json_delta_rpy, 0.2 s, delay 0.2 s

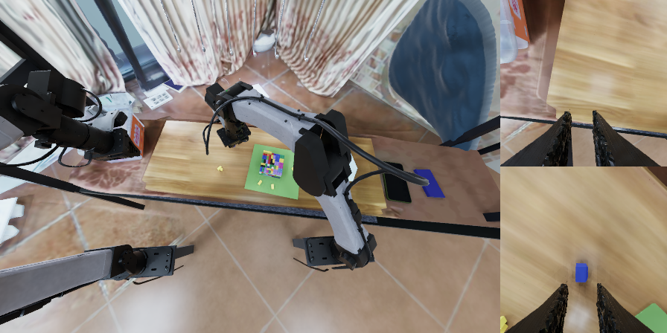R 390 13 32, 13 7 -99, 47 -88 0, 28. L 303 311 135, 22 -12 -97, 8 -99 14, 21. Camera 60 -23 555, 40 -4 -92, -5 -100 2

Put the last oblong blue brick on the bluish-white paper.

{"right": {"position": {"x": 0.1, "y": 0.0, "z": -4.4}, "grip": 0.29}}
